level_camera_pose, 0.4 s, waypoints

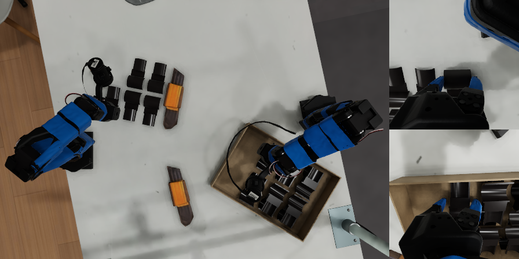R 189 689 -57, 0 100 0, 83 0 -55, 48. L -227 688 58, 2 100 3, -98 1 21, 41. Camera 710, -1 100 2, 100 1 0
R547672236500600500583500445048 L443672264502600503402501521041

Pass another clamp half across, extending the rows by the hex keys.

R548673235500600500585500447018 L444673264502600503402502521056
